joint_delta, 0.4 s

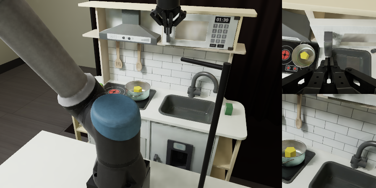R joints -210 -119 124 -117 -74 -34, 420 -14 334, 45 5 -89, 12 -99 0, 1. Camera -379 -203 520, 82 30 -49, 35 -94 1

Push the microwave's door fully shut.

R505510500487506498499
